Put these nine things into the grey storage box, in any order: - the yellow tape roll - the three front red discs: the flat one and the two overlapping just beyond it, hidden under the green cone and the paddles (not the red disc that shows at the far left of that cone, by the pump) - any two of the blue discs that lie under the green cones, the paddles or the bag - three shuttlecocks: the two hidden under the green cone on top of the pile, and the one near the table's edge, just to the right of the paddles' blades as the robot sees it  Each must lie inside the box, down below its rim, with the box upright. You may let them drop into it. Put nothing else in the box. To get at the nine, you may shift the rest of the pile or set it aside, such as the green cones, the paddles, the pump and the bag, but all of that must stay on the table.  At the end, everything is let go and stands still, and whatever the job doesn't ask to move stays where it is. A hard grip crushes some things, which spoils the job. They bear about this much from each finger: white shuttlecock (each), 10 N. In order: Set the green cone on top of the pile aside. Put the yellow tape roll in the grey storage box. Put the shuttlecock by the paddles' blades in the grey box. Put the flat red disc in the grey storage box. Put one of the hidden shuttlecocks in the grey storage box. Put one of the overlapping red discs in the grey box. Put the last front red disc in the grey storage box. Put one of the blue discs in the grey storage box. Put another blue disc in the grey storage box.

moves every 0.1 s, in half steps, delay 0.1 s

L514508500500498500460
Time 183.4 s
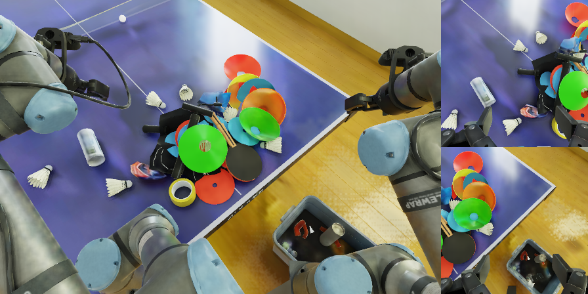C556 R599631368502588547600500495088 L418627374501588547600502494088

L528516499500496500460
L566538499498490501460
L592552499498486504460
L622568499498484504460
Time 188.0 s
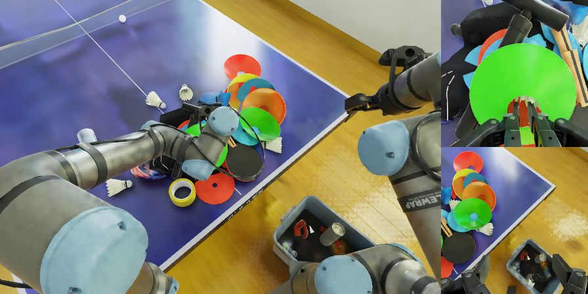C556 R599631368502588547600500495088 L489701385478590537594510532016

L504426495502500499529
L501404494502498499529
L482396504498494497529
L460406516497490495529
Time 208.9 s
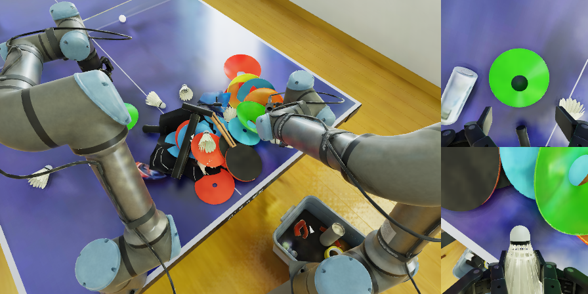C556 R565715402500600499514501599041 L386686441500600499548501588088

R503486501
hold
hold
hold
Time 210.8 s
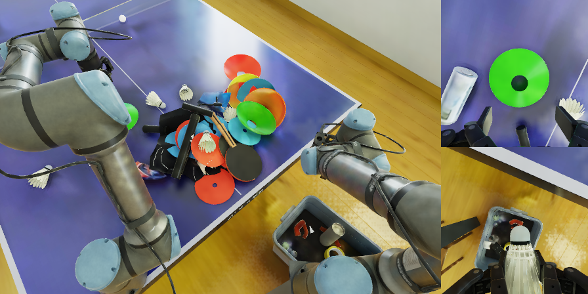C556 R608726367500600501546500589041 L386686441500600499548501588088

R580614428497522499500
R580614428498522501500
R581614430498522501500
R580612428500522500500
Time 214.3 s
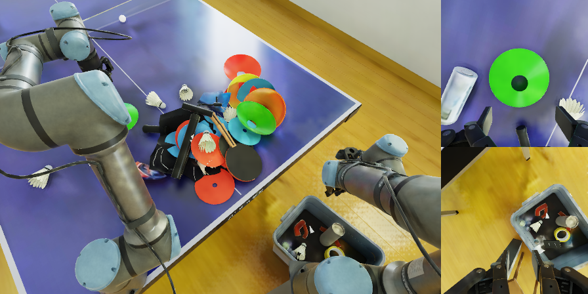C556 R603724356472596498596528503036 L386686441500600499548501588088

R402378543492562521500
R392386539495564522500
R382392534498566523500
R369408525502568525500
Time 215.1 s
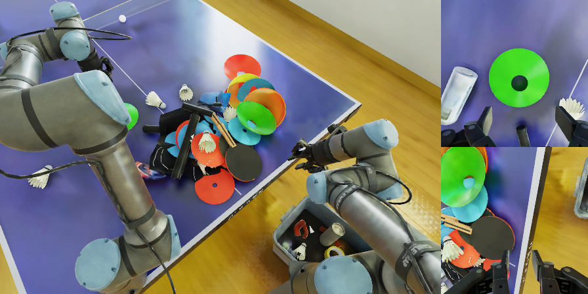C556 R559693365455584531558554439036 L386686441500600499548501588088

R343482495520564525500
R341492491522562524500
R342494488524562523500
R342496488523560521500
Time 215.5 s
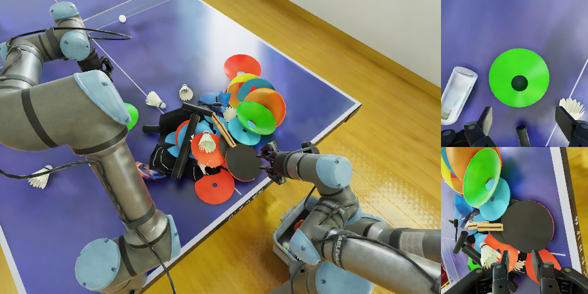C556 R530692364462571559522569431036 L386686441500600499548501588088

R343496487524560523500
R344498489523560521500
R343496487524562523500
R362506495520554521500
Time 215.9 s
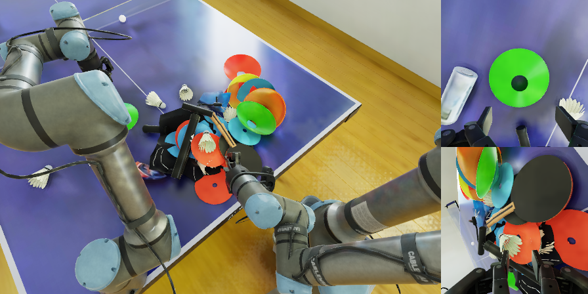C556 R498691362483555582482580442036 L386686441500600499548501588088

R381518502518546517500
R425546523511528510500
R452566540506518506500
R487566543501506502500
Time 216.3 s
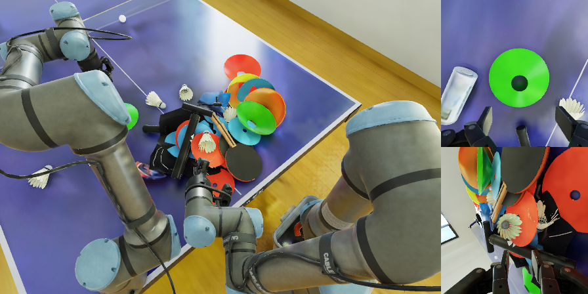C556 R485698365494549587468582452036 L386686441500600499548501588088

R493550535
R499522517
R501510509
hold
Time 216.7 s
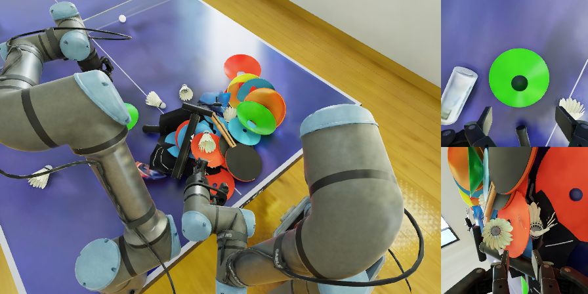C556 R484705369495549587467582452036 L386686441500600499548501588088

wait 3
R502506511
R503514519
R503522531
R501522532
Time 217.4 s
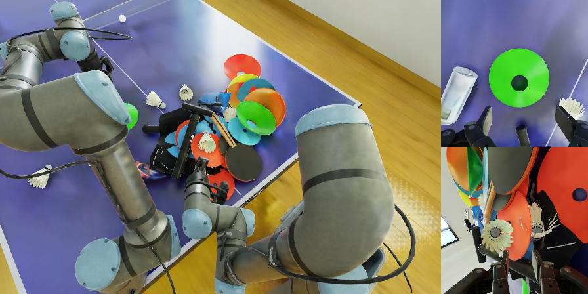C556 R485707372495549587467581452036 L386686441500600499548501588088

R501520532
R499518529
R498516527
R498514523
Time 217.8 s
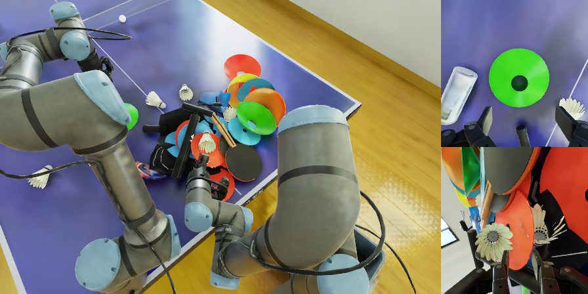C556 R485710378495549587467582452036 L386686441500600499548501588088

R499508513500500500464
R500504504500500500464
R500500500500500500466
R500500500502500499482
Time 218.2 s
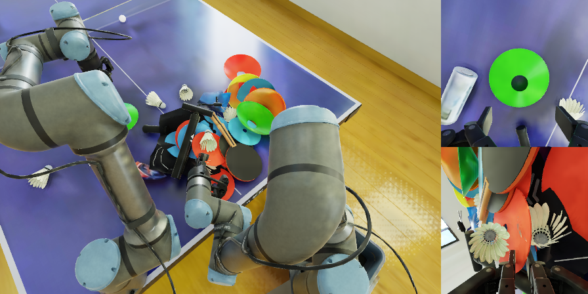C556 R485711379495549587467581453009 L386686441500600499548501588088

R500502500502500499491
R500502500500500500493
R500502500500500500493
R500502500500500500493
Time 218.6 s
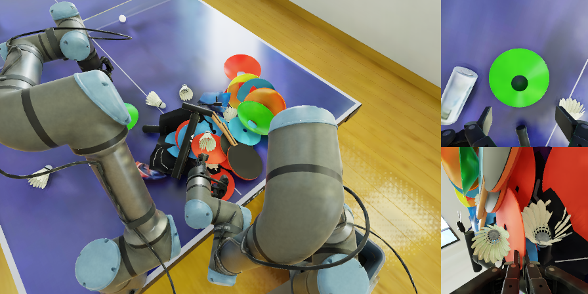C556 R485711379495548587467582453007 L386686441500600499548501588088

hold
hold
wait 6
R499496494504494495494
R497494488508490490494
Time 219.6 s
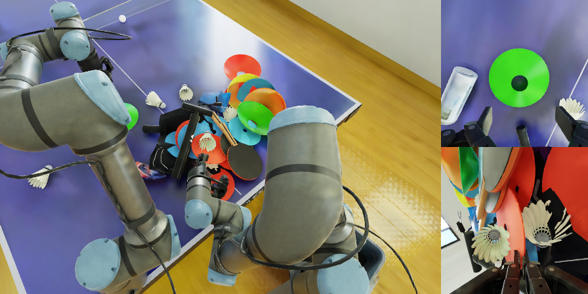C556 R485711379495548588468582453006 L386686441500600499548501588088

R493488478516482480494
R492484472522478475494
R489478464527474471495
R490474461526474474500
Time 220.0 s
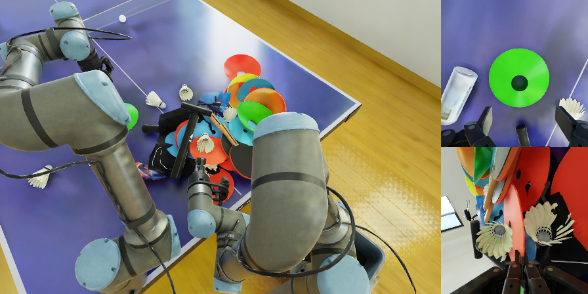C556 R484708375489538592486591461002 L386686441500600499548501588088

R488466458526476477500
R491462459525480480500
R491444468522486486500
R496432479521490492500
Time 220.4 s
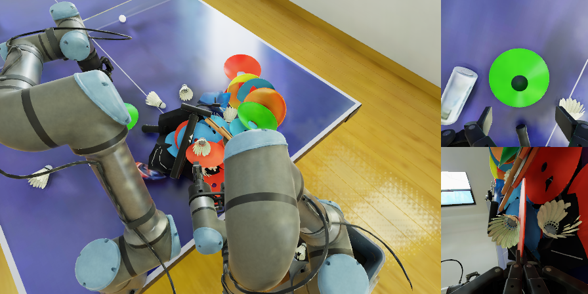C556 R482701367481525595503597475001 L386686441500600499548501588088

R498434489515496498499
R500448496513498501499
R500472500507500503499
R500488500
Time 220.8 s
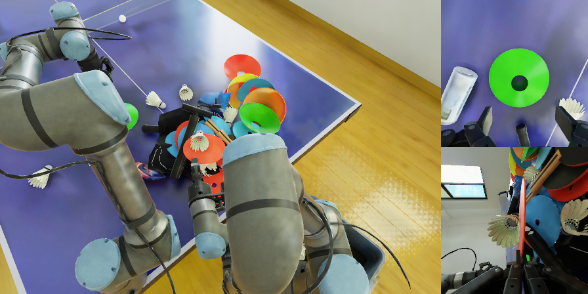C556 R481691366479517596504599483001 L386686441500600499548501588088

hold
hold
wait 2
R514498508500504500499
R528496518500510500499
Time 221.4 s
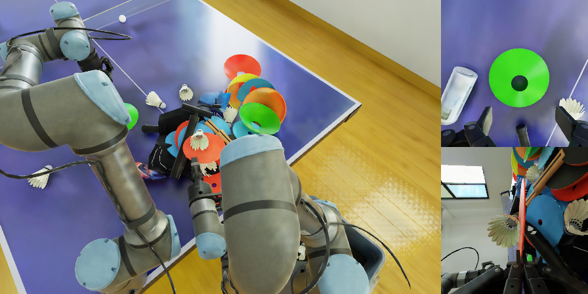C556 R482692367480517597504599484001 L386686441500600499548501588088

R568492540500522500499
R595490554501530502499
R626486569503538501499
R637486575503540501499
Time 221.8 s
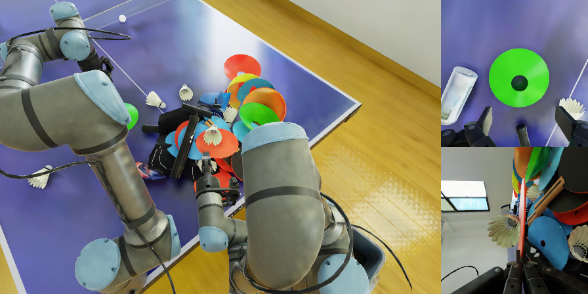C556 R497691375496516599501599484001 L386686441500600499548501588088

R648486577503544501499
R649488572503544501499
R641490555504540502499
R601494533501528502499
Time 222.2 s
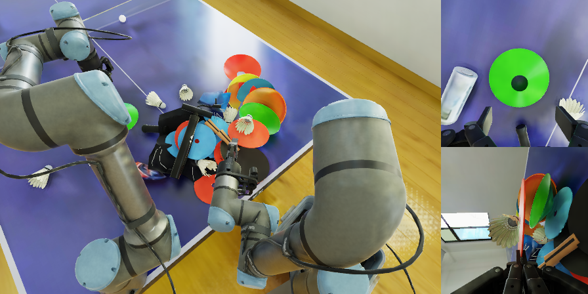C556 R523689388523514596498599486001 L386686441500600499548501588088

R605498524501528502499
R621502516499532503499
R605500510502526503499
R606502500499526503499
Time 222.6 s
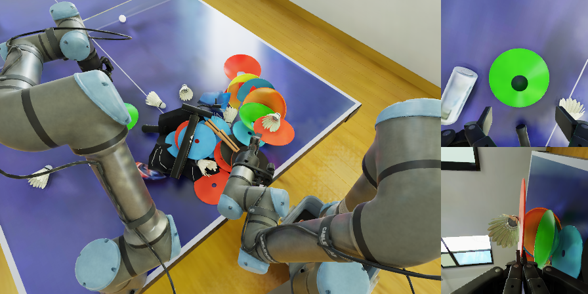C556 R544689391539515591494599487001 L386686441500600499548501588088

R624508491498530501499
R663512481499540503499
R660514473499538503499
R661514470499536503499
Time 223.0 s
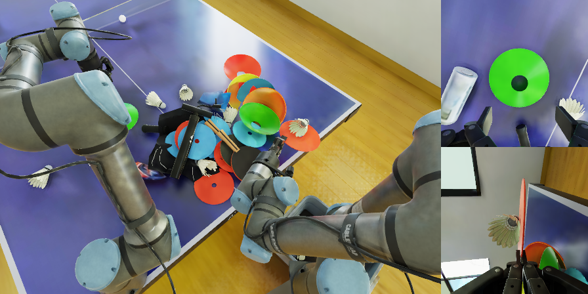C556 R568691388557515581491599488001 L386686441500600499548501588088

R660518466498538504499
R660522461499538503499
R651532448498542504499
R647540436496544505499
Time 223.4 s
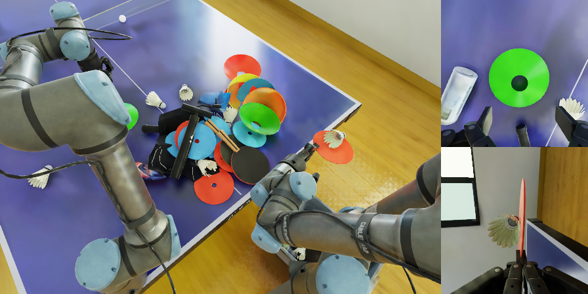C556 R597695381574517565487599489001 L386686441500600499548501588088

R631554420495550508499
R623562411495552510499
R608572397496552512499
R602576391497552514499
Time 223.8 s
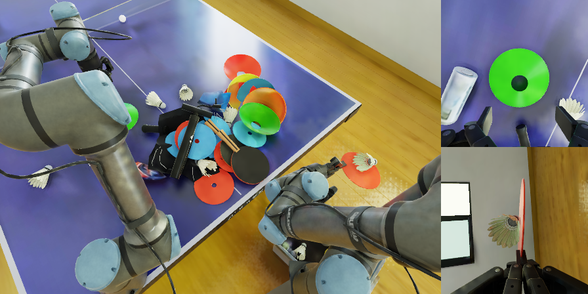C556 R620706365590524537477597492001 L386686441500600499548501588088

R590586391496552519499
R584594397494550525499
R569618414493542542499
R555634430495534555499
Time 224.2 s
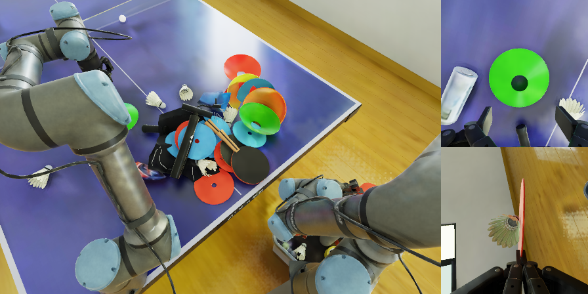C556 R635723347592539507461592499001 L386686441500600499548501588088

R533636458495522564499
R515594479498510546499
R505592490499504548499
R501564494500502533499
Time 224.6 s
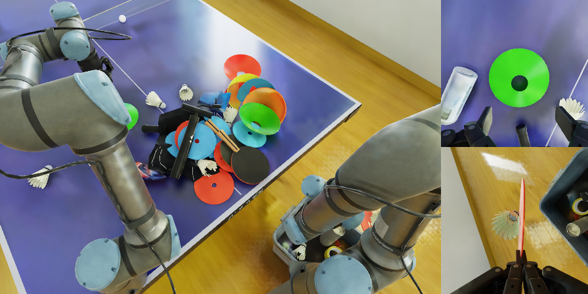C556 R639743342574568499432574503001 L386686441500600499548501588088

R503580493499504543499
R497582499502502544499
R499578498501502542499
R497554499501502528499
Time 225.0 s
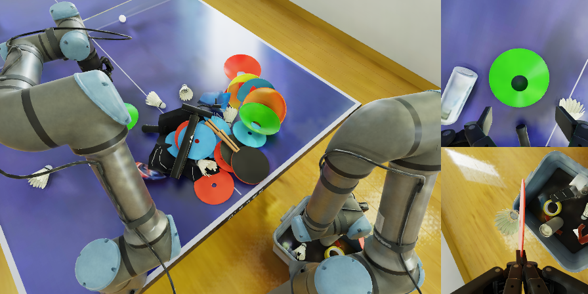C556 R639759341552586498414552504001 L386686441500600499548501588088

R498522501500502512535
R500510500500500504535
R500500500500500500534
R500498500500500500521
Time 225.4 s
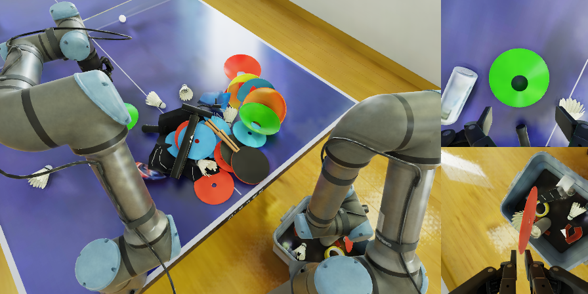C556 R639761341547588498412547504027 L386686441500600499548501588088

R502500499500500500509
hold
hold
hold
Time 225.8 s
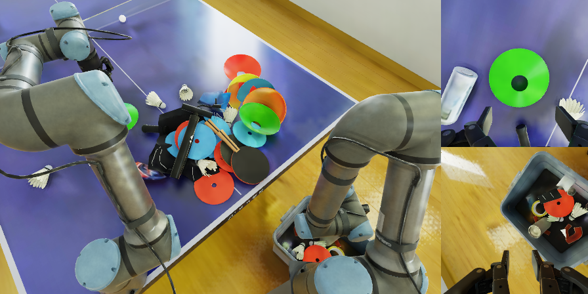C556 R639762341547588498412547504036 L386686441500600499548501588088

hold
hold
hold
hold
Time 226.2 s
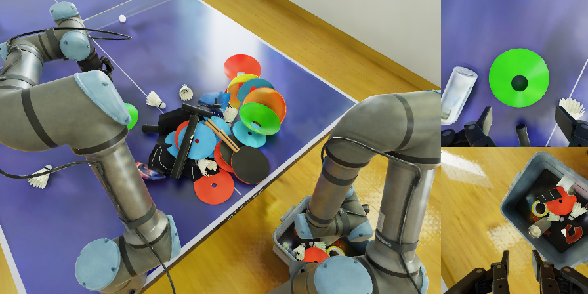C556 R639761341547588498412547504036 L386686441500600499548501588088

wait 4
R490490504498492501540
R484480508498484501540
R462456519495464503538
R448438526494448506525
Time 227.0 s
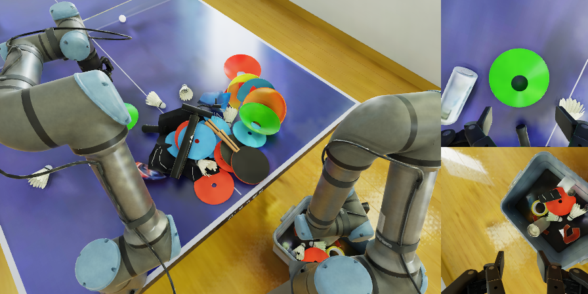C556 R637758342547588501412547495063 L386686441500600499548501588088

R430418535493430507513
R424410536490422506500
R417404538490418506500
R417404538490418506500
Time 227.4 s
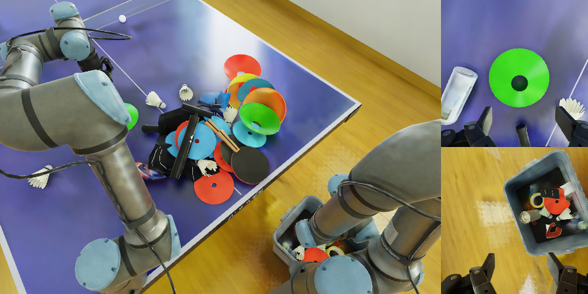C556 R623742348539591516423542452076 L386686441500600499548501588088

R417404538491420508500
R417404540490418506500
R417402540491418508500
R416404539490418506500
